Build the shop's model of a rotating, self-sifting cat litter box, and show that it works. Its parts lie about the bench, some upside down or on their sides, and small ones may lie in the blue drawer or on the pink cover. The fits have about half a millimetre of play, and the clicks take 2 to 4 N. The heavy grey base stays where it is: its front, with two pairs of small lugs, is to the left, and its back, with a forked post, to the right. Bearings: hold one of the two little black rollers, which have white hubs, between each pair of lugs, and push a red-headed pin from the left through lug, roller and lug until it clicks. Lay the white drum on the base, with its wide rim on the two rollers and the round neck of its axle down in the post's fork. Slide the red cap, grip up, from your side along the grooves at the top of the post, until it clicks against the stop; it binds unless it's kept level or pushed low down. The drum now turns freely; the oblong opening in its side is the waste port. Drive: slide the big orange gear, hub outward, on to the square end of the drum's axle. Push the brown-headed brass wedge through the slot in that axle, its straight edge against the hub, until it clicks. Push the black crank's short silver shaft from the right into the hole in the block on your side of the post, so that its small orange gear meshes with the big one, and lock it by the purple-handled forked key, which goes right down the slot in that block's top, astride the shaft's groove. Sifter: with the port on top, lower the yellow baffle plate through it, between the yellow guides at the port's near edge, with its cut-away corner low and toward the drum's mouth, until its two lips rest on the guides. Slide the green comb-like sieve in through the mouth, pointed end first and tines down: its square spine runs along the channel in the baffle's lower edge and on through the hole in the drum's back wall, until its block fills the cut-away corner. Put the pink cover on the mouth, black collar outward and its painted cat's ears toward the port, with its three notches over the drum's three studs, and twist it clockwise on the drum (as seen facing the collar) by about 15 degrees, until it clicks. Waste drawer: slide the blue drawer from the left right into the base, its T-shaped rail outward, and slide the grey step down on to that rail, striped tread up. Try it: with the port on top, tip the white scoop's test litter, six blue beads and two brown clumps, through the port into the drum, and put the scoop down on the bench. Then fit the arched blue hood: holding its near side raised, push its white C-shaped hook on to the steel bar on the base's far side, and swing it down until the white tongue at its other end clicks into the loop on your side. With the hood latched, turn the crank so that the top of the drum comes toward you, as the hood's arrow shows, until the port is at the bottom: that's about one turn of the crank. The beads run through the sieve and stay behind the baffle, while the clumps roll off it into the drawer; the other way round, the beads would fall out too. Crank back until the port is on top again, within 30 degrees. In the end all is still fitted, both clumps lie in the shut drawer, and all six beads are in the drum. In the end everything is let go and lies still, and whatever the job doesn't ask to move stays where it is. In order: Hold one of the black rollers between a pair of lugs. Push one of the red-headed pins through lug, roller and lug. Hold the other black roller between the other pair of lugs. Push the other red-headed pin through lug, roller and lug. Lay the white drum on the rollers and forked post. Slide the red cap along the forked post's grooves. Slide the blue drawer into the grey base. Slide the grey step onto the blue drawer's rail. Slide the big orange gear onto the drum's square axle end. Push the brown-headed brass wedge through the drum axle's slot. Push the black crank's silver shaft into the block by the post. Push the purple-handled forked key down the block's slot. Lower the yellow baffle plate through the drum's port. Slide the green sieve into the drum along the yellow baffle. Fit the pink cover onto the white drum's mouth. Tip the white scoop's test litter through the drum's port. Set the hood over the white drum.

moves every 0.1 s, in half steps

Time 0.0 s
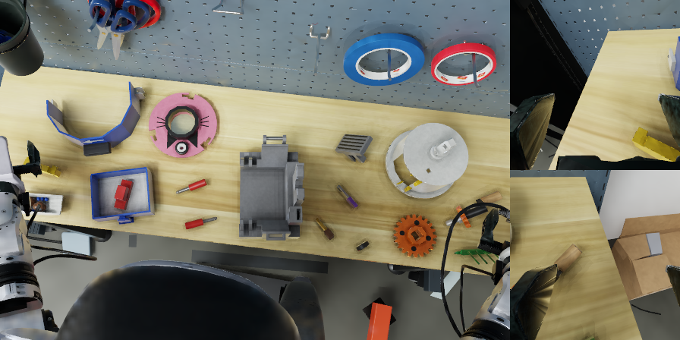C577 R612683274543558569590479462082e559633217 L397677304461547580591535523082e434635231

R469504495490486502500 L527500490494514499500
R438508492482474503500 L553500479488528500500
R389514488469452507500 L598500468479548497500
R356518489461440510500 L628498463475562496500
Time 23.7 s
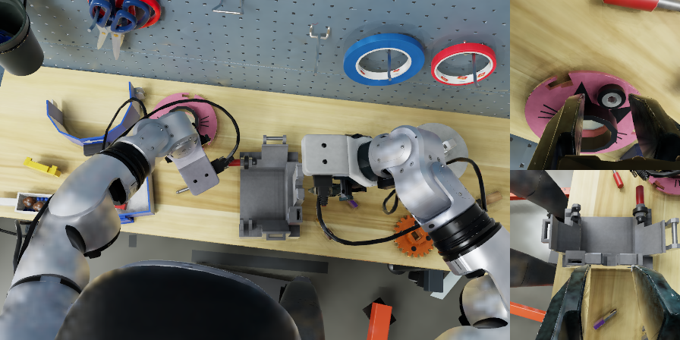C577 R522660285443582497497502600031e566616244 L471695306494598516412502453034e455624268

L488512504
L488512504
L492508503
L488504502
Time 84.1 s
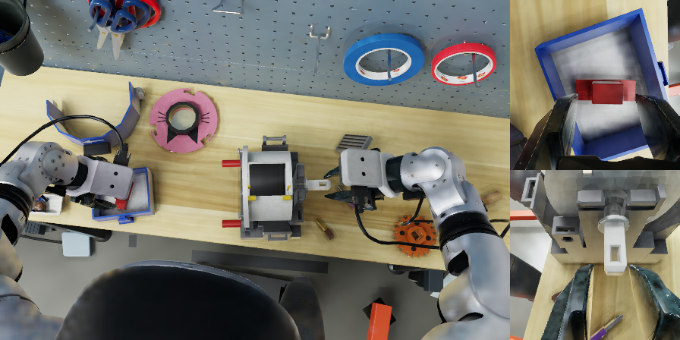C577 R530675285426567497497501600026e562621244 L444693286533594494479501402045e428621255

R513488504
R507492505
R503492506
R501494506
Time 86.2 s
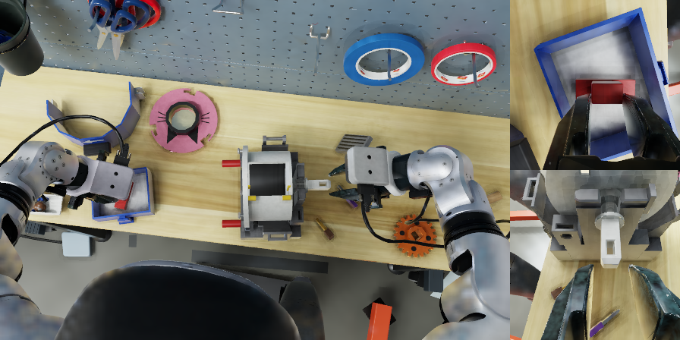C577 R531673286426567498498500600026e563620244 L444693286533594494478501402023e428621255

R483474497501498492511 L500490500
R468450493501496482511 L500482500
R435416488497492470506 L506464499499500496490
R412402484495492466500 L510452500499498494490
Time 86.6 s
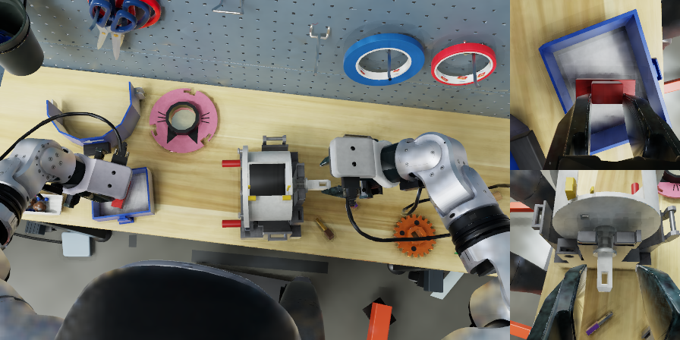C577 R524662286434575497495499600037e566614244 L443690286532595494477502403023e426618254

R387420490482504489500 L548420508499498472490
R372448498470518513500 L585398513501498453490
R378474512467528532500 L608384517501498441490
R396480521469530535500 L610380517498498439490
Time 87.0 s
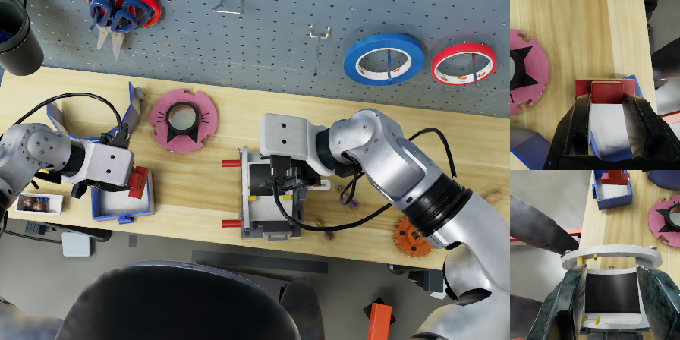C577 R501652286427568491501515599037e560613253 L456673288554584494478506403023e422613253

R429488524478526528500 L620390513485492458490
R453492520485518519500 L625400510474488478490
R480496513493512509500 L618424501462486500490
R493496507499506504500 L604448489454486514490
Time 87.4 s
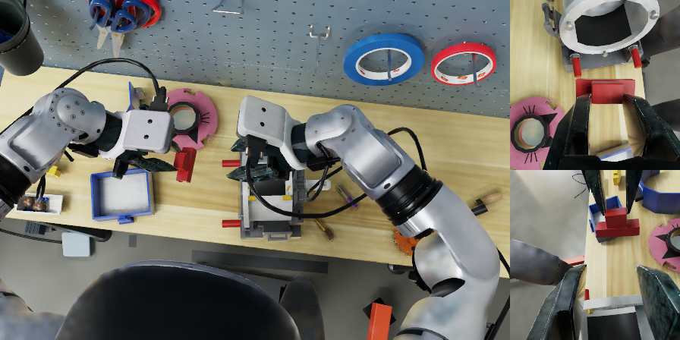C577 R493651288419559493509524597037e555617255 L478657291563576486484495401023e425610259

R501498504 L572472484460490517490
L544484487470492513490
L519492491483494507490
L510494496492496501490
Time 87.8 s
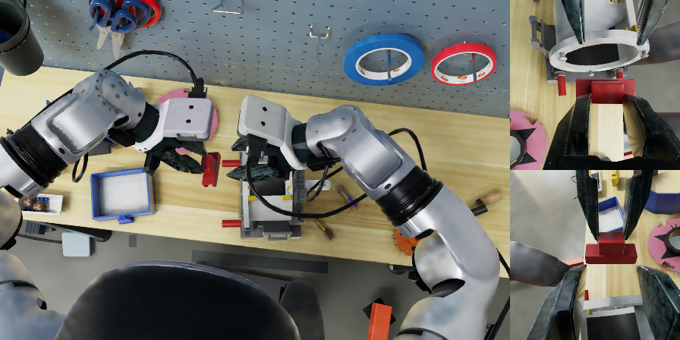C577 R493651289419558493509524597037e555617255 L485655289557578477490479403023e432610266

L504494499
L508490501
L508490501
L508490501
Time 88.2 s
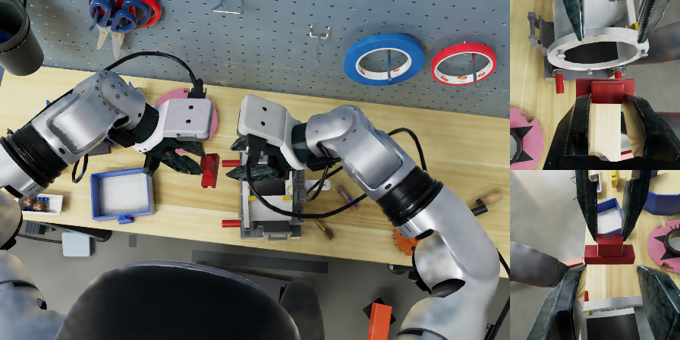C577 R493651289419558494509524597037e555617255 L485655289557579476491478403023e432610266

L506492501
L507492503
L505494503
hold
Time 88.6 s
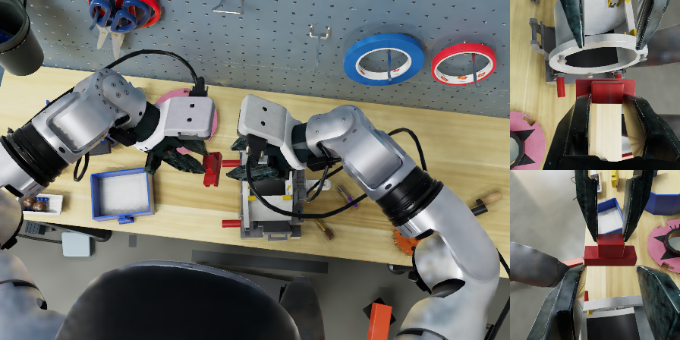C577 R493651289419558494509524597037e555617255 L486654289558578477490478403023e432610266

hold
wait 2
R488506500
R480512501501500504500
R480514501
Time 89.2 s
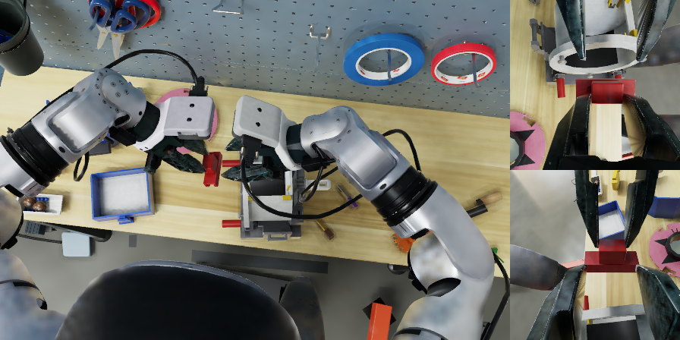C577 R491652289418557494509524597037e553618255 L486654289558578477490478403023e432610266

R484516501
R484514501
R484512499
R486512498
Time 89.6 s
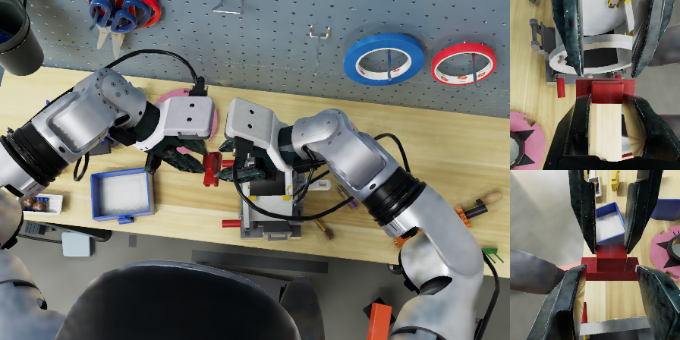C577 R488654289418557494509524597037e552619256 L486654289558578477490478403023e432610266

R486512498
R488512498
R489510498
R491510497
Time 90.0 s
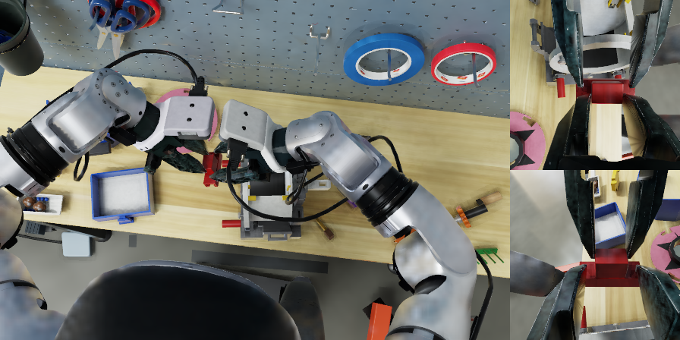C577 R486655289418557494509524597037e550620256 L486654289558578477490478403023e432610266

R491506497
R493504497
R495502497
R497502496
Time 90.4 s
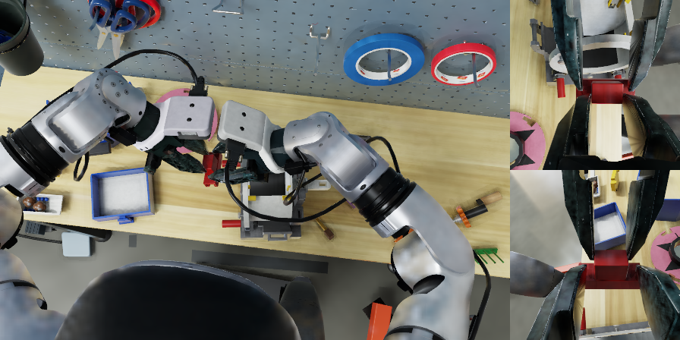C577 R486655289418557494510523597037e550620256 L486654289558578477490478403023e432610266

R497502496
R497502496
R498502498
hold
hold
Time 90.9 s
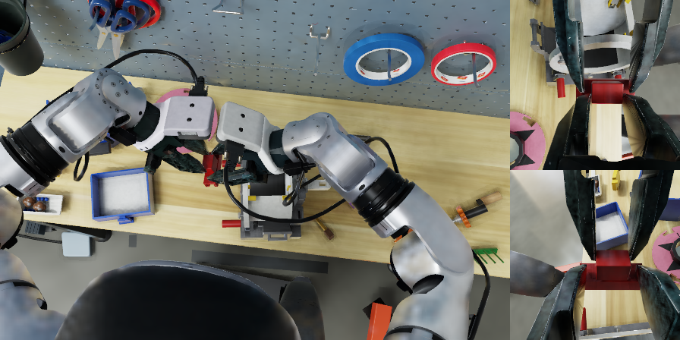C577 R486656289418557494509524597037e550620256 L486654289558578477490478403023e432610266

hold
hold
R500500500500500500462
R500500500500500500462
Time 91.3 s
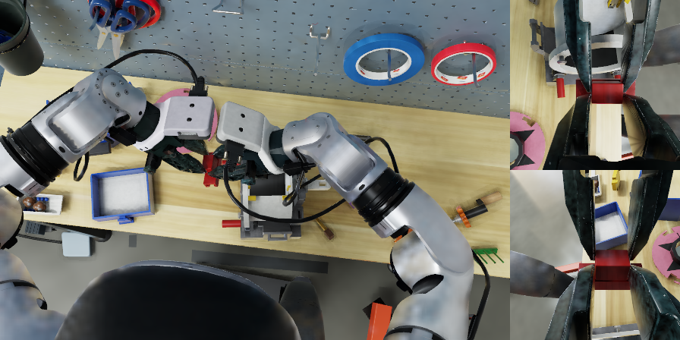C577 R486656289418557494509524597023e550620256 L486654289558578476490478403023e432610266

R500500500500500500477
R500500500500500500477
R500500500500500500477
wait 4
L500500500500500500514
L500500500500500500513
L500500500500500500510
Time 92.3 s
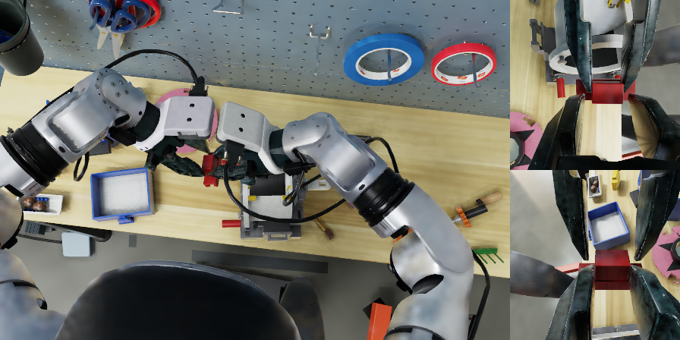C577 R486656289418557494509524597023e550620256 L486654289558578476490478403034e432610266

hold
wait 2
L490488504
L481476507
L473466510
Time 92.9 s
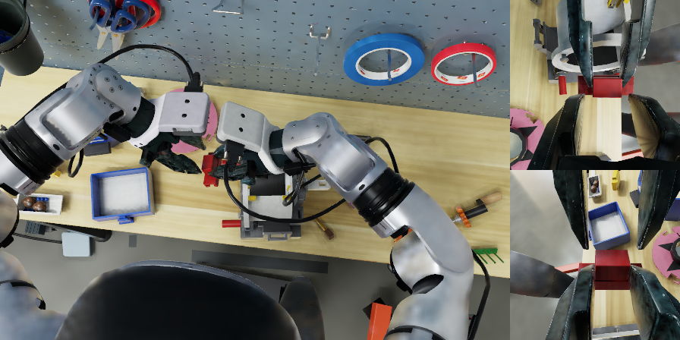C577 R486656289418557494509524597023e550620256 L484652290558578477490478403035e431609266

L473464508
L483478505
L492490501
hold
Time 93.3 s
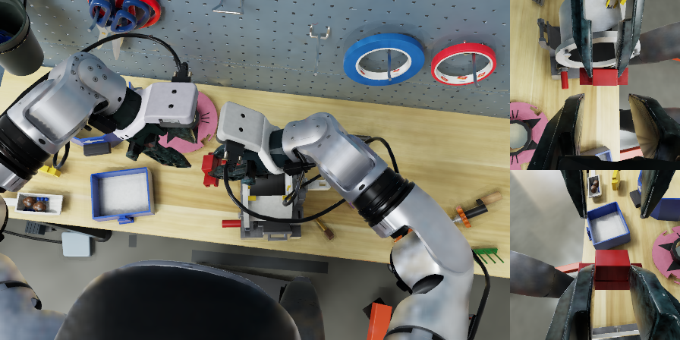C577 R486656289418557494509524597023e550620256 L482648291558578476490478403035e430606266

hold
hold
L479518493502498512500
L458536489504496526500
L427568477508494547500
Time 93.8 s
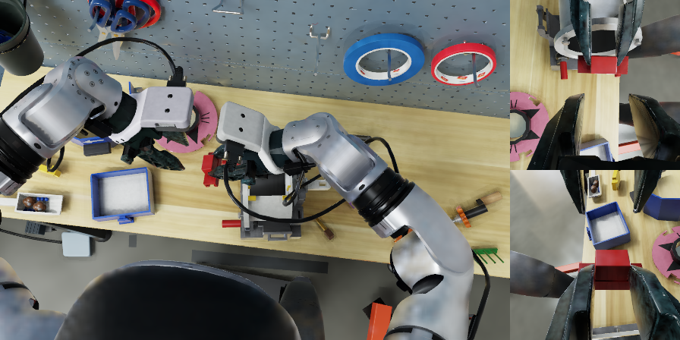C577 R486656289418557494509524597023e550620256 L478651290552582479493479402035e428606264

L408590470510492561500
L397598466513490567500
L395598464513490569500
L397600464513492569500
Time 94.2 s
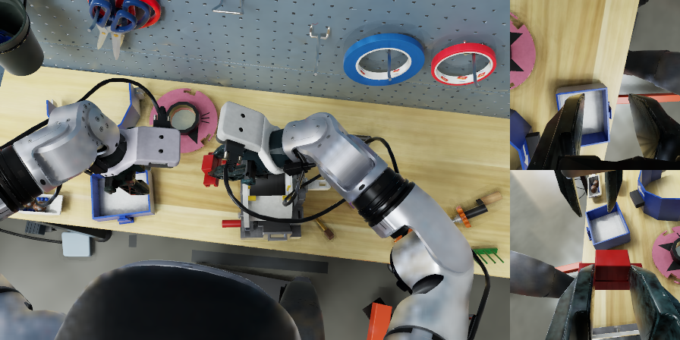C577 R486656289418557494509524597023e550620256 L461667284519597487506486401035e426607261

L399602464515492570500
L437598462515494556500
L470590464517496542500
L490566473515498528500
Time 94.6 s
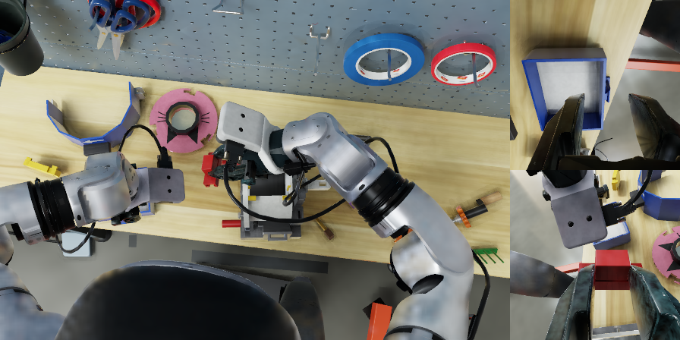C577 R486656289418557494509524597023e550620256 L453684277491599495512496401035e429616260

L489546484511500520500
L487524492506500513500
L489512494503502508500
L489506494
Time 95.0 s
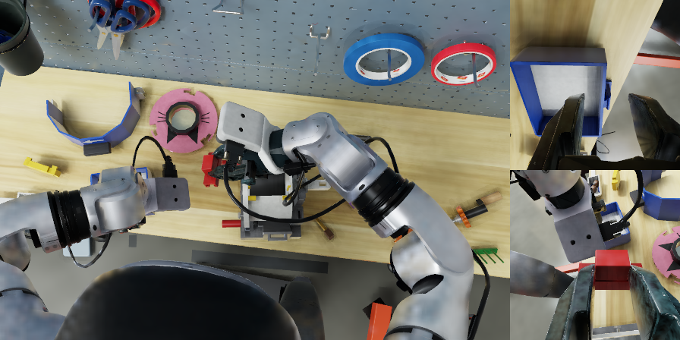C577 R486656289418557494509524597023e550620256 L453687277486599499513501401035e431620259

L493506493
L495506493
L495506493
L497504492
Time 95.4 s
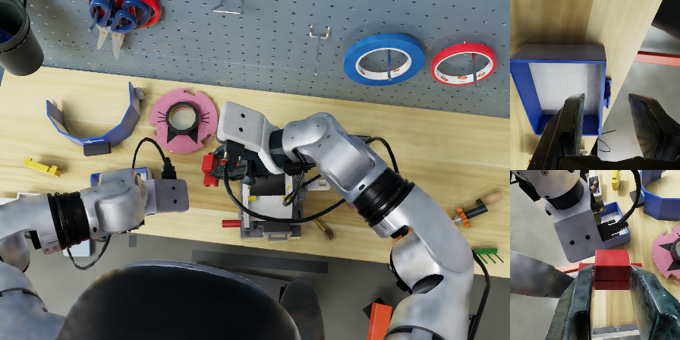C577 R486656289418557494509524597023e550620256 L452688277484599499512501401035e431621258

L499502494
hold
hold
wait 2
R515480492501500506490
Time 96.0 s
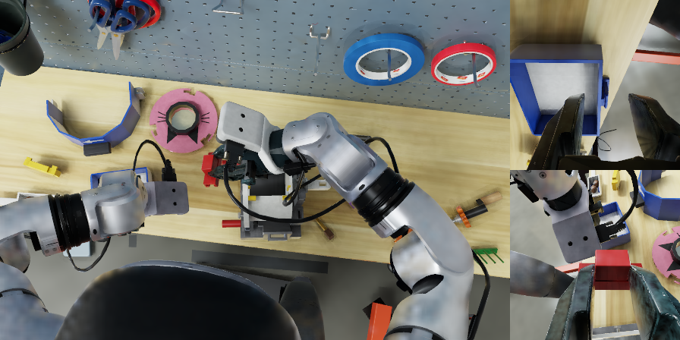C577 R486656289418557494509523597023e551620255 L452688276484599499512501401035e431621258

R530462483504500512490
R553432467506500523490
R564412457509498531490
R579418449515494532490
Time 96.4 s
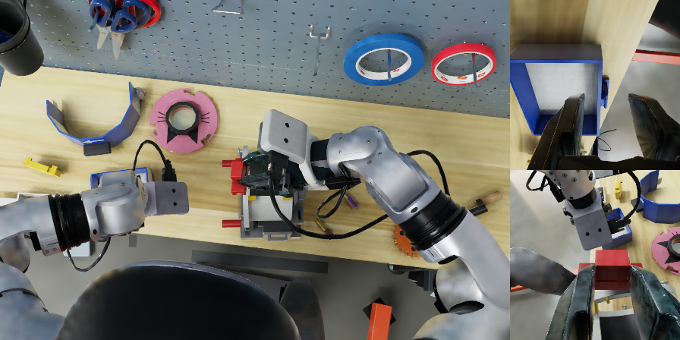C577 R498647283412548497509522597023e562618246 L452688276484599499512501401035e431621258

R584432442521490531490
R594466440528488524490
R596486442534486521490
R580530457531488515490
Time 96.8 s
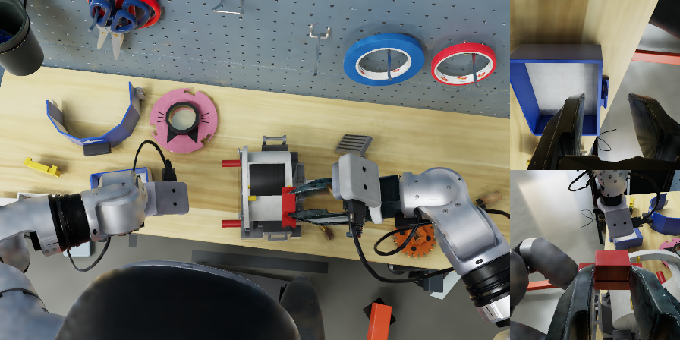C577 R514644272407536497500510599023e571616230 L452688276484599499512501401035e431621258

R569566473526492510490
R540586487517496505490
R523594494508500499490
R513576496
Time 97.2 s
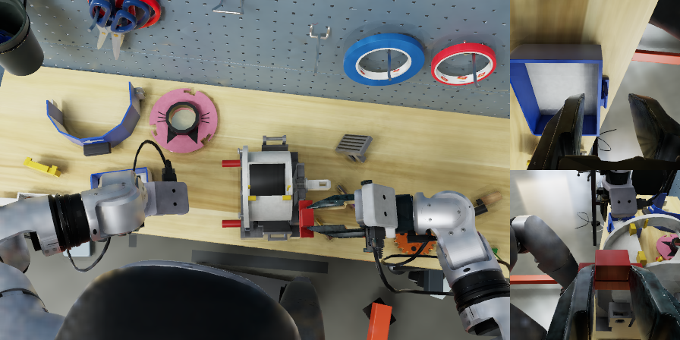C577 R520657270405531498498500600023e568623227 L452688276484599499512501401035e431621258

R511558494
R508536497
R500524500
R498518500
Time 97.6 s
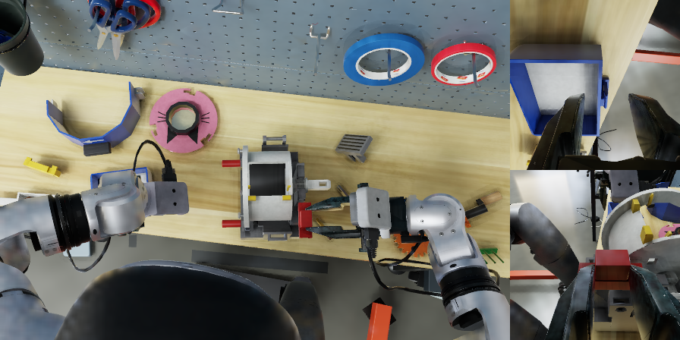C577 R520662271405532498498500600024e565627229 L452688276484599499512501401035e431621258

R496516501
R498514498
R501510496
R503506493
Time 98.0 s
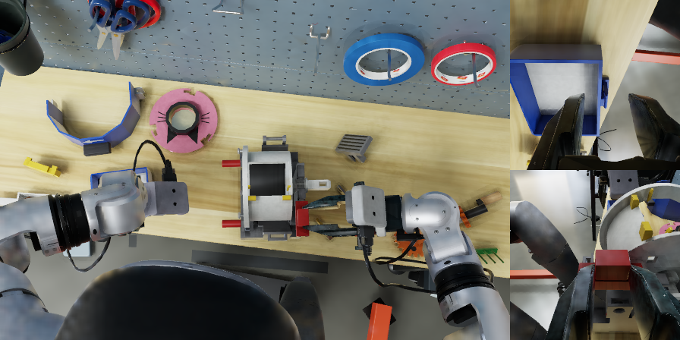C577 R519664271405533498498500600024e564627230 L452688276484599499512501401035e431621258

R503504495
R503504493
R503504493
R503504495
R502502498
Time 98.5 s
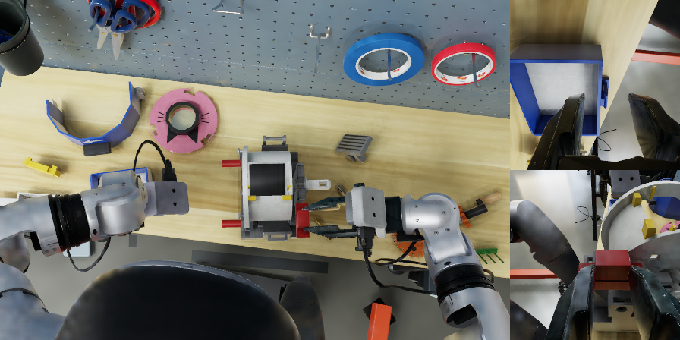C577 R519664271406533498498501600024e564627230 L452688276484599499512501401035e431621258

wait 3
R501500506500500502490
R502500510
R500500512
R498498512
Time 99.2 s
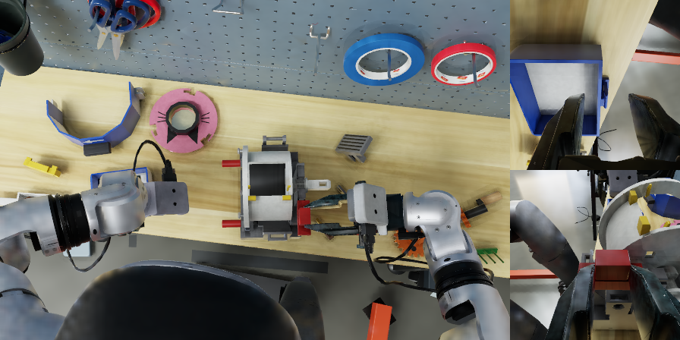C577 R520665272405533498498501600024e563628231 L452688276484599499512501401035e431621258

R498498511
R498498511
R498498514
R497498519
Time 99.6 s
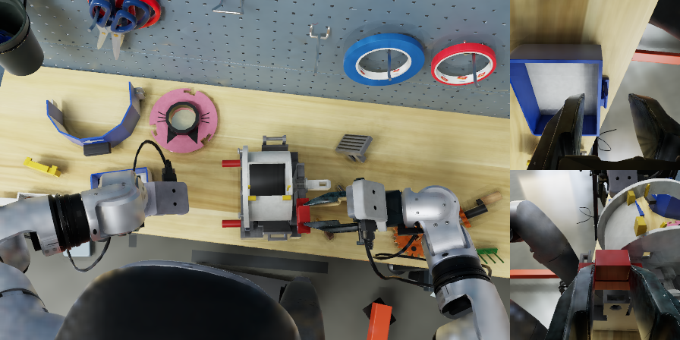C577 R519665273405532495496502600024e563628232 L452688276484599499512501401035e431621258

R500498522
R498498527e496494525
R500500500500500500490
R500500500500500500490
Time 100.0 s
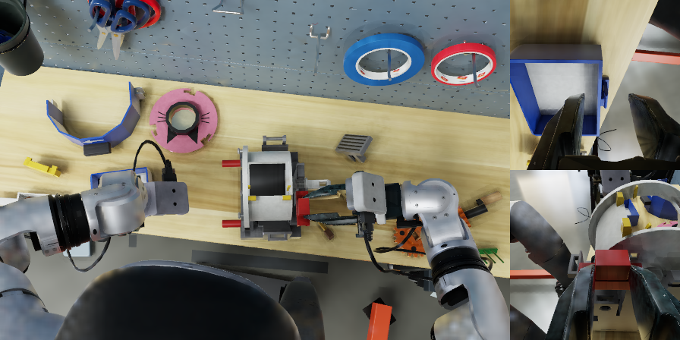C577 R519664275405532496497501600024e562627235 L452688276484599499512501401035e431621258

hold
R501500506
R499500504
R499498504
R499498508
R500498512504504501490
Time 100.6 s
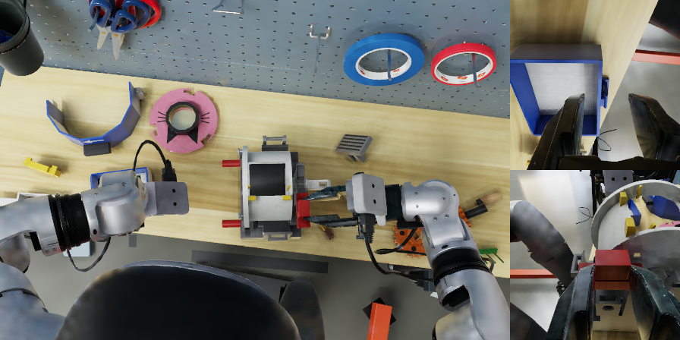C577 R519664275405532496496501600024e562627235 L452688276484599499512501401035e431621258

R498500514
R499498516
R500498512
R501498506
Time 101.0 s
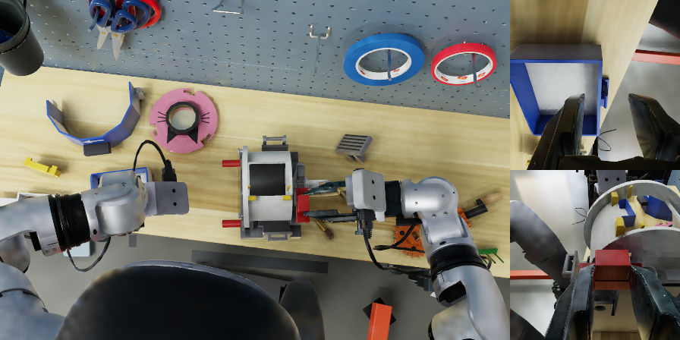C577 R519665276405532498498500600024e562627236 L452688276484599499512501401035e431621258

R501498504
R501498504
R501498504
R501498504
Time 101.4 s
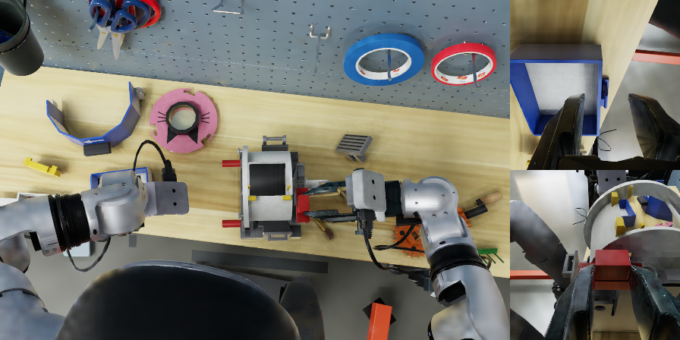C577 R519665276405532498498500600024e561628236 L452688276484599499512501401035e431621258

hold
hold
R500498502500500500540
R500500502500500500540
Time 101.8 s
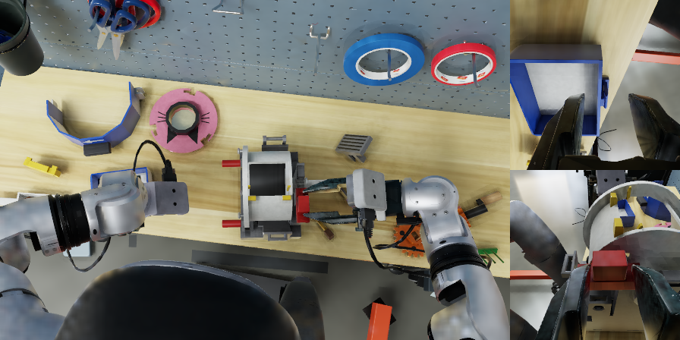C577 R519664277405532498498500600041e561628236 L452688276484599499512501401035e431621258

R498500500500500500540
R498502498500500500530
R497500496500498500516
R497502496498498500506
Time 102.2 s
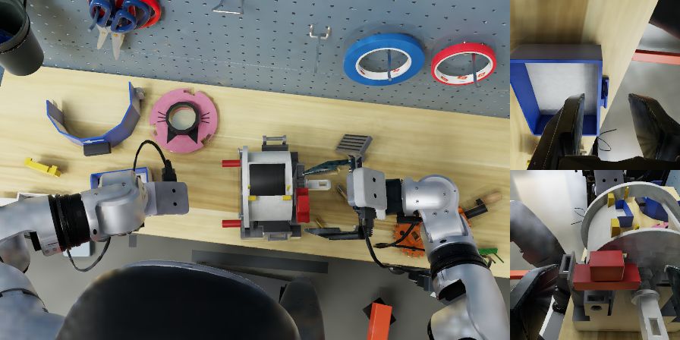C577 R519664277405532498498499600080e562627236 L452688276484599499512501401035e431621258

hold
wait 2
R500502500507500493500
R501502504514502486500
R499502504519502481500
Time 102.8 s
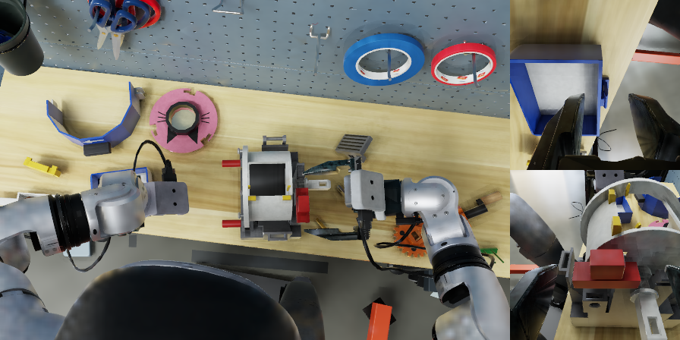C577 R519665277407537500498495600080e563626235 L452688276484599499512501401035e431621258

R499504504519502479500
R498504502519502479500
R499502504519502479500
R497500507519502481500
